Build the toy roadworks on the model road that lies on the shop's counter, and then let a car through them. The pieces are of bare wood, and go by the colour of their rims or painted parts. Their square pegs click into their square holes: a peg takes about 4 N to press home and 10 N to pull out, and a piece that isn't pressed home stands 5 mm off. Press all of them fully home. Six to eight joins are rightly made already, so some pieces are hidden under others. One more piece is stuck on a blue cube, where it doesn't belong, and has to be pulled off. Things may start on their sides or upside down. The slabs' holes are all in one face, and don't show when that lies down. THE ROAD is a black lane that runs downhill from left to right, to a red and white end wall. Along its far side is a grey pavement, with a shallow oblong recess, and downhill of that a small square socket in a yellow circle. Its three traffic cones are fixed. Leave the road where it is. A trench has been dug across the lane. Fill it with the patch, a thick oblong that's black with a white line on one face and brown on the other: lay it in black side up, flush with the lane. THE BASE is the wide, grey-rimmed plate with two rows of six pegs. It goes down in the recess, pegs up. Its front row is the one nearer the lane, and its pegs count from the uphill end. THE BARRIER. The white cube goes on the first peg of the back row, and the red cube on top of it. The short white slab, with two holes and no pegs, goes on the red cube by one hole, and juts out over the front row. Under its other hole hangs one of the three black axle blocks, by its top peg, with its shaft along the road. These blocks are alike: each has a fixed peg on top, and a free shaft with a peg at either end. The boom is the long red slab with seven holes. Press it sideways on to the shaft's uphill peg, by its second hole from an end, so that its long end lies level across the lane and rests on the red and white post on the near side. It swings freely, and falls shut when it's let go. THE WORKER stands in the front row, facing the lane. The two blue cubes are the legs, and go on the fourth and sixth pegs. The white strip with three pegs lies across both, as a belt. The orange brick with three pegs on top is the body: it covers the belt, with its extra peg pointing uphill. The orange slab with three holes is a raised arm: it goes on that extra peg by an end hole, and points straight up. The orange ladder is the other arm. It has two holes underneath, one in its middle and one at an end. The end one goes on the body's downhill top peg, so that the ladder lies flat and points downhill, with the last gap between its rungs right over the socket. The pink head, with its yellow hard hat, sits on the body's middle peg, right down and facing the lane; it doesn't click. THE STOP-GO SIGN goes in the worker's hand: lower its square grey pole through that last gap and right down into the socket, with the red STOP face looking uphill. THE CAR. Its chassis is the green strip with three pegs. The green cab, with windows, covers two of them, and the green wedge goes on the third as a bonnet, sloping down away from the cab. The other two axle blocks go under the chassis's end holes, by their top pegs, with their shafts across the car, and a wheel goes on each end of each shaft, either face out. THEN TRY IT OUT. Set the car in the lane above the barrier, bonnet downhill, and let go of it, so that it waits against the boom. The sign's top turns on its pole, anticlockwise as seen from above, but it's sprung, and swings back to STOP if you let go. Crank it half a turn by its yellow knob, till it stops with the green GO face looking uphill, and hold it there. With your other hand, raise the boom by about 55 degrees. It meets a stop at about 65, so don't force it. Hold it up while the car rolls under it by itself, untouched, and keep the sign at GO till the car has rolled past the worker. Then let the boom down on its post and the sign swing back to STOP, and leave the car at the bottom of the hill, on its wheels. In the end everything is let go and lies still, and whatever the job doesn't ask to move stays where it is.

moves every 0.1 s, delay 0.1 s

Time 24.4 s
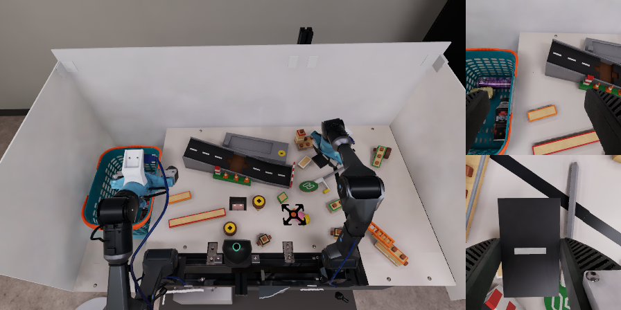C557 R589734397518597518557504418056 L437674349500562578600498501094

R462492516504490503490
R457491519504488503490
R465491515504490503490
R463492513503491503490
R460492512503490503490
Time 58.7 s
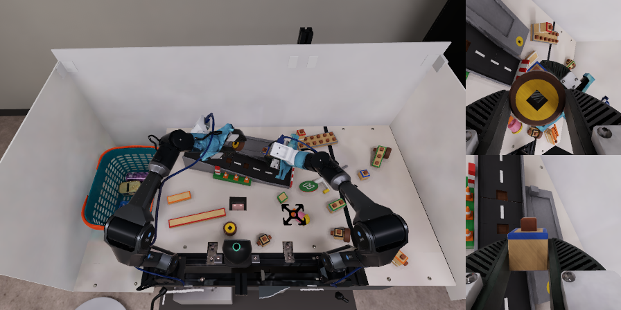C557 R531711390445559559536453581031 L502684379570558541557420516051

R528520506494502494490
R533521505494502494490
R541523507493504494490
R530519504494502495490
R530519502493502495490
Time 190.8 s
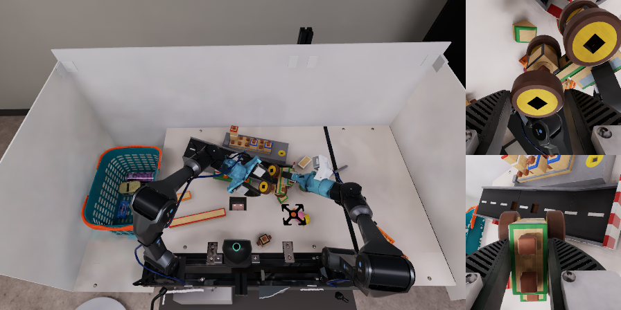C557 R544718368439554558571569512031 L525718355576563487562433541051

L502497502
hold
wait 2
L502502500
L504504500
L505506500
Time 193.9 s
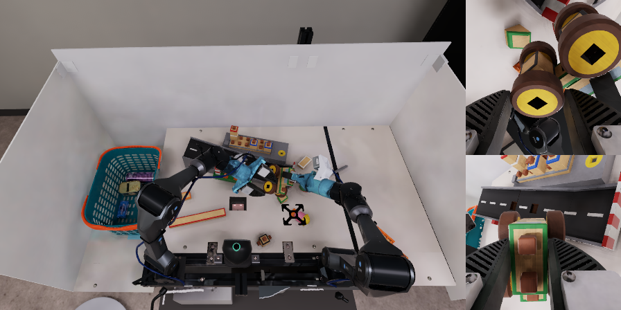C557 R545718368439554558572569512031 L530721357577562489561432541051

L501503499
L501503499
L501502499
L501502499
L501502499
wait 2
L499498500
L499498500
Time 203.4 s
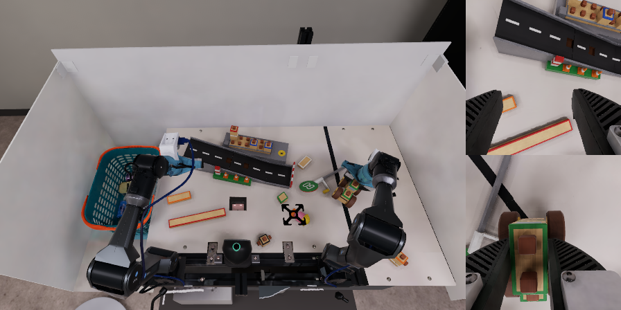C557 R612729363507596526579510440031 L456697366519582554598483492068

R522506496497504494490 L484494505505500508500
R517505498498503495490 L486494505505500507500
R514506499499502496490 L486494504505500507500
R513507499499502496490 L485493504506500507500
R512508498498502496490 L487493504505500506500
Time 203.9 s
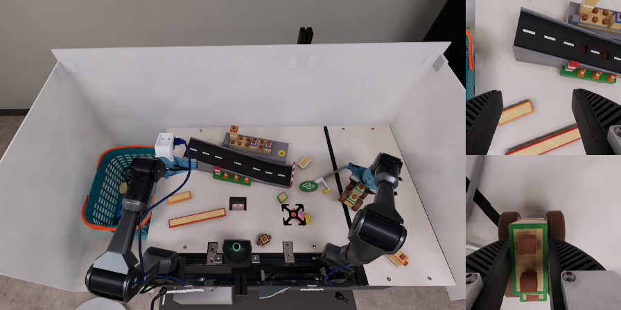C557 R617731362512597522576505436031 L451694366512580559599492491068

R511509497498502496490 L487494504504500506500
R511509497498502497490 L487494505504499506500
R511509497498501497490 L487493505505499506500
R509507498498501497490 L490494504504499505500
R508505498499501497490 L493496504503500504500
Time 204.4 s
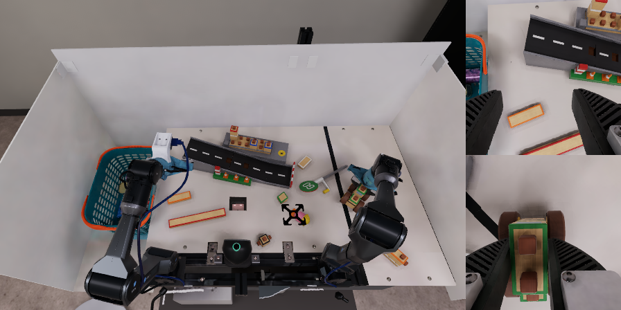C557 R620733361514597520575503434031 L448692367508578562600498490068

R506504499 L495498504502500503500
R506503500 L496498504
R506503500 L496498504
R506502500 L496498503
R504502499 L497499503
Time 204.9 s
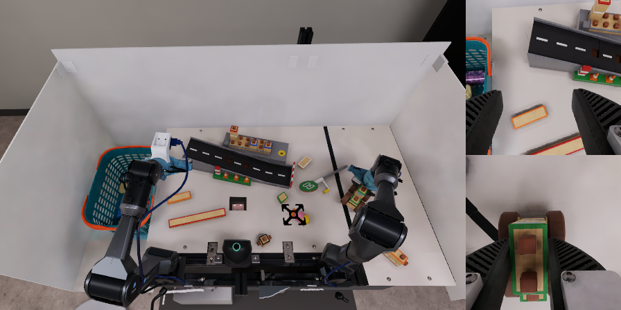C557 R621734361515597520575502434031 L446692367506577563600499491068

R502502499 L498499502
hold
hold
hold
hold
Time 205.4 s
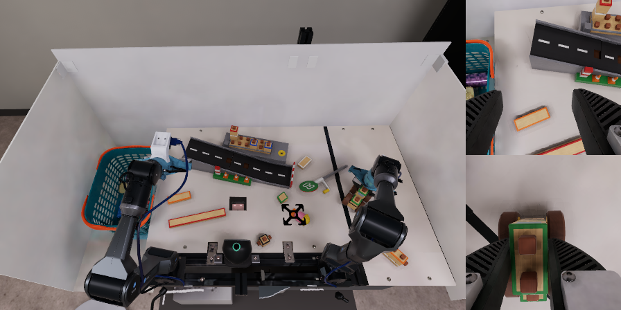C557 R621735360517597519575500433031 L446692367506577564600501490068

R500503501
R499506501
R499508501
R499509501
R499506501
R499506501
R499506501500499500490
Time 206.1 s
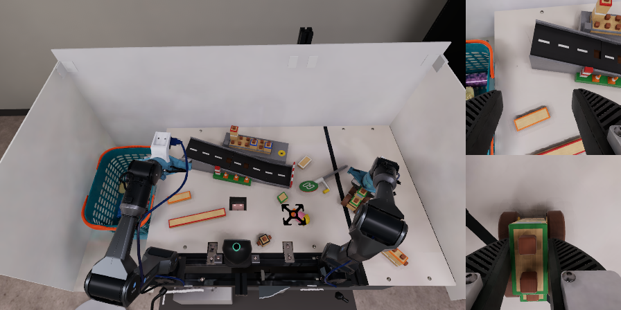C557 R622737360517597519574500433031 L446692367506577564600501490068

R499505501
R499503500
R499503500
R498503500
R498503499
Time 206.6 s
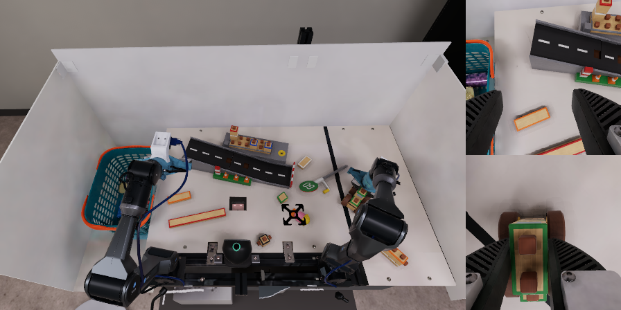C557 R622738361517596520574500433031 L446692367506577564600501490068

R498503499
R498503499
R498503499
R498503499
R498503499
R498503499
R498502498
R498502498
R498502498
R498502498499500501519
R498502498499500501519
R498502498499500501516
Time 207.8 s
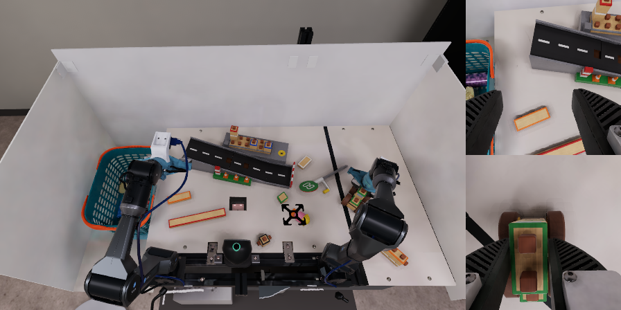C557 R621740360517597519575500433047 L446692367506577564600501490068

R501496502
R502494503
R502494503
R502494503
R501495502
R501497501
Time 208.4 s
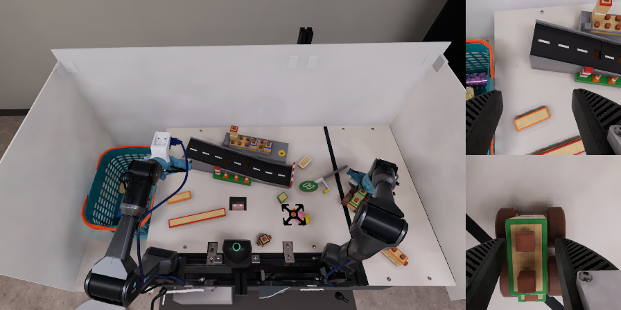C557 R622740360517597519575500434048 L446692367506577564600501490068

hold
hold
R499489499500500500540
R498480498500500500540
R497464498500500500531
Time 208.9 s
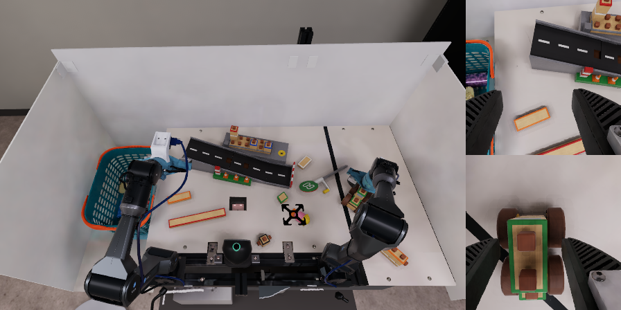C557 R622738360517597519575500434072 L446692367506577564600501490068

R495453497501501500511
R491459505503508504500
R487470513505514508500
R483485519506519512500
R481493521506521513500
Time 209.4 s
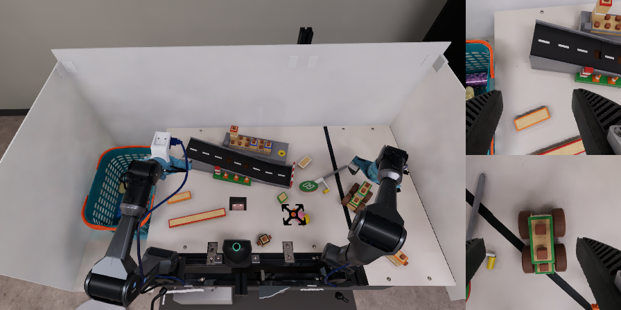C557 R619722363515596522569506428092 L446691367506577564600501490068

R480500522505522514500
R480503523504522515500
R480505523503522515500
R480506523503521516500
R479508523502521516500
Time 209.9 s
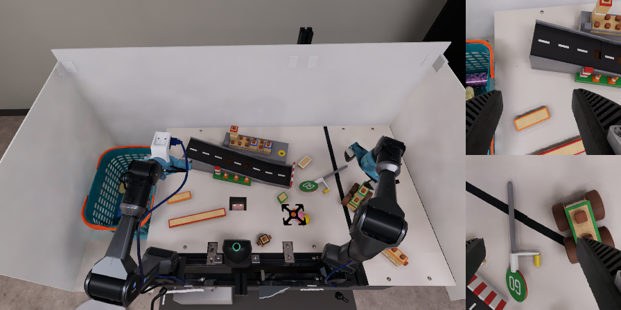C557 R611720372504596527543522413092 L446691367506577564600501490068

R478508523502521516500
R478509524501521516500
R478510524501521516500
R478511525501521516500
R478512525501521516500
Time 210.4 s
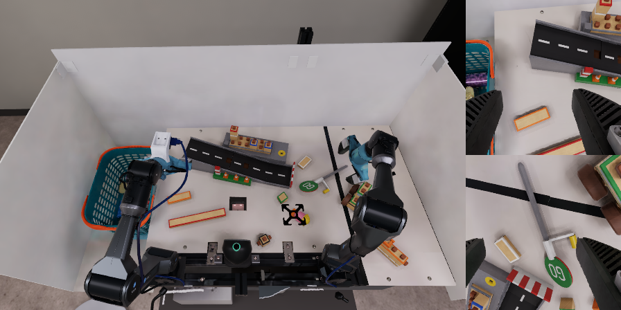C557 R601722380492595529512529405092 L446691367506577564600501490068

R478512526500521516500
R478513526500521516500
R478514525499521516500
R478516524498521516500
R478518523498521516500
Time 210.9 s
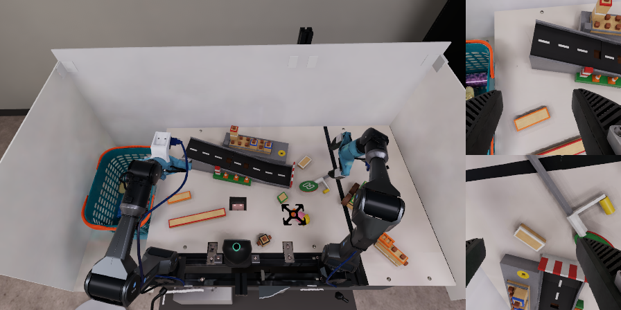C557 R591727390478592531477526406092 L446691367506577564600501490068

R478519523497521516500
R478522522496521516500
R477526519495521516500
R485520512496515511500
R487521509496513510500
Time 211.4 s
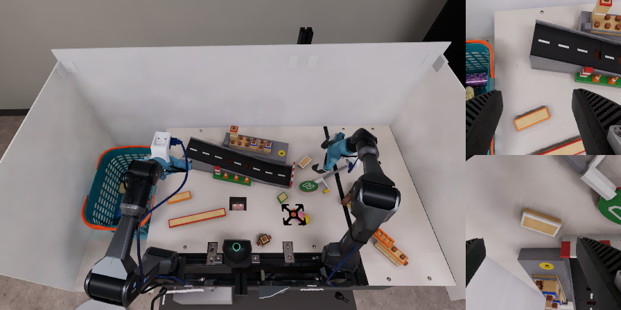C557 R582733397470589534452517414092 L446691367506577564600501490068

R489521508495512509500
R489522508495513509500
R491520506496511507500
R493518504496509506500
R495516503496508505500
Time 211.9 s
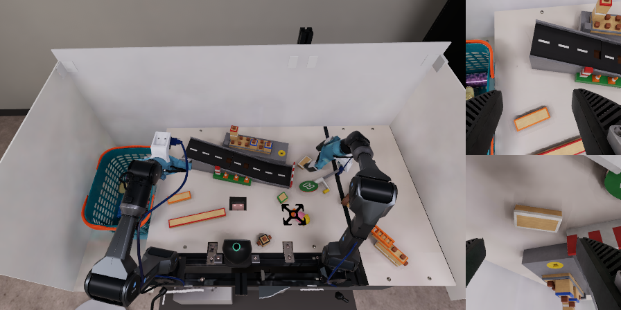C557 R577738400465587535440508421092 L446691367506577564600501490068

R496516502496507504500
R496516501497507504500
R496516501497507504500
R496516501497507504500
R496515501497506503500
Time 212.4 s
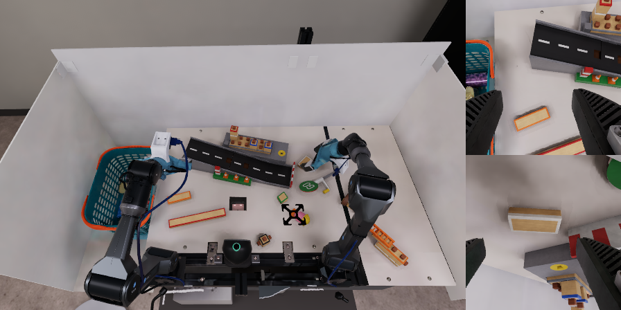C557 R576741402463586536434503425092 L446691367506577564600501490068

R498512500497504502500
R499510499497503501500
R500509498498503501500
R500508499498502501500
R500508499
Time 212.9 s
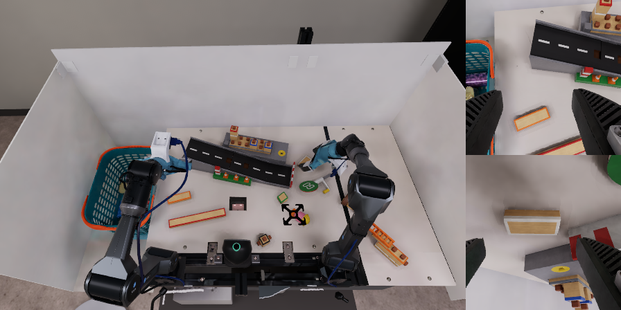C557 R575743402463586536432501427092 L446691367506577564600501490068

R500507498
R501506499
R500504499
R500503499
hold
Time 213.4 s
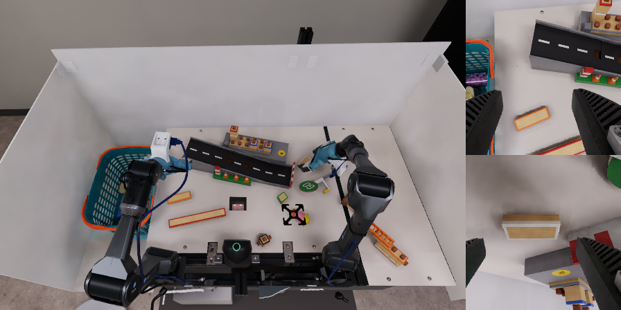C557 R575745402463586535431500427092 L446691367506577564600501490068

hold
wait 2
R499505502
R498510503
R498512504
R498509502
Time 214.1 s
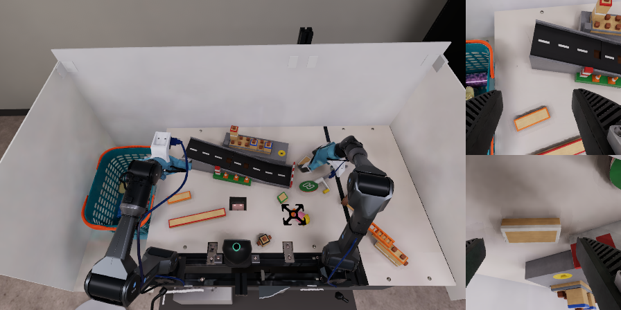C557 R575747402463586535430499429092 L446691367506577564600501490068

R498507502
R498507502
R498508502
R498509502
R498509502
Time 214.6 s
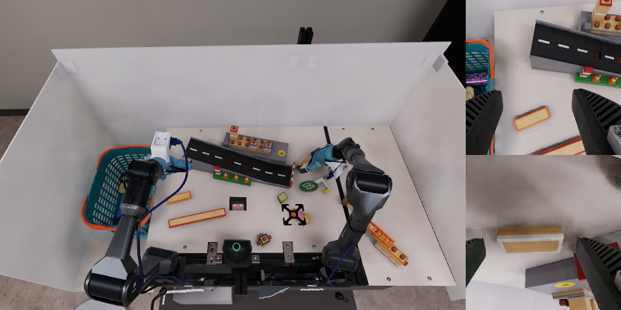C557 R574750403463586535430498429092 L446691367506577564600501490068

R498505501
R499502501
hold
hold
R500500500501499499460
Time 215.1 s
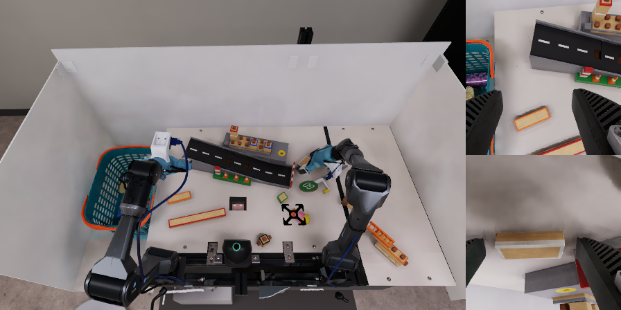C557 R573752403463586535430498429092 L446691367506577564600501490068

R500500500501499499460
R499500500500499500460
R499500499500499500460
R499500499500499500460
R500500500500499500460
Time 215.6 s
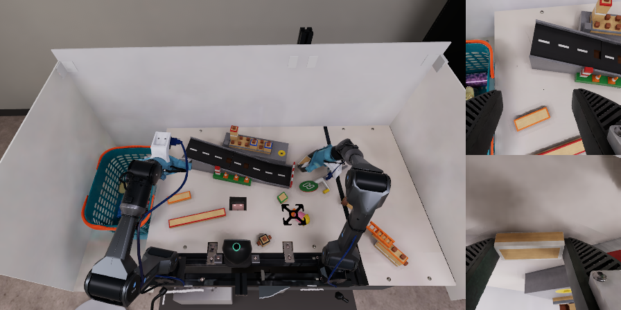C557 R574752403463586535430499428063 L446691367506577564600501490068

hold
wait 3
R500490501
R499480502
R495464505503499501490
R493451506505498501490
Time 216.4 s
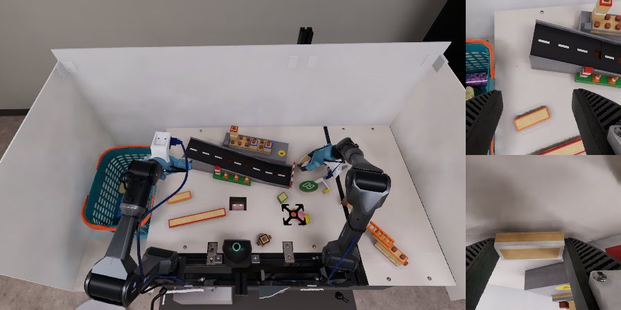C557 R573750404463586535431499428063 L446691367506577564600501490068

R483440502506495501490
R474436496506492501490
R463442483504488500490
R456449474503485499490
R458463469502485499490
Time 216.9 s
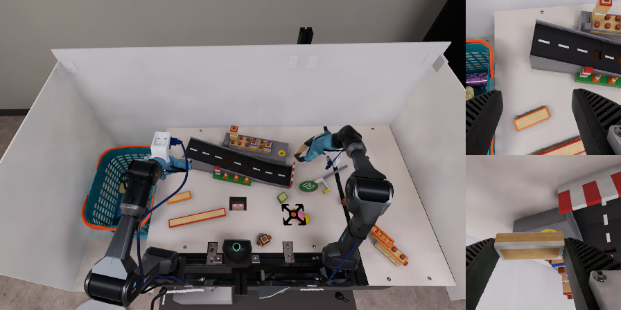C557 R562727402456583536440503420063 L446691367506577564600501490068

R463473469501486499490
R467479470501487498490
R479488477500491498490
R480492475500491498490
R477494471500489498490
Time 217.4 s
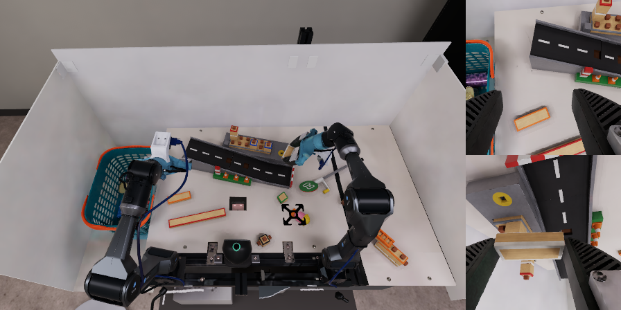C557 R549720393451582530454505411063 L446691367506577564600501490068

R474494466500487498490
R481494474500490498490
R482496472500489498490
R481498468500488498490
R477500462500485498490
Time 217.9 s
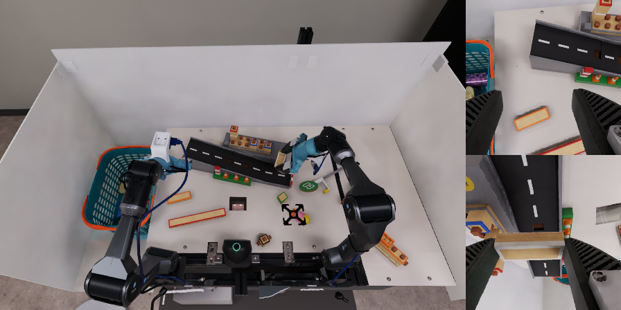C557 R540719383449583522467504406063 L446691367506577564600501490068

R483499471500489498490
R485500471500489498490
R484501467500488498490
R482503461500485498490
R487502470500489498490
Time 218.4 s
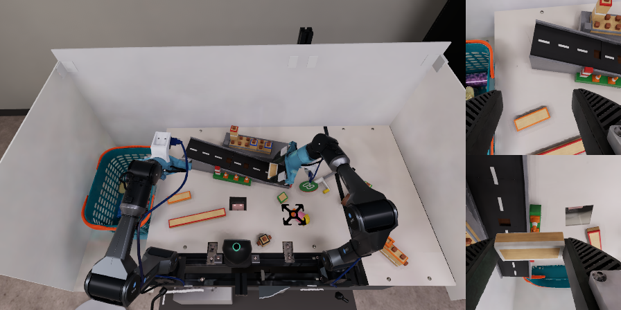C557 R531720371447584512483504401063 L446691367506577564600501490068

R489504469500489499490
R489505465500487499490
R487507459500485498490
R490504470500489499490
R491505469500489499490
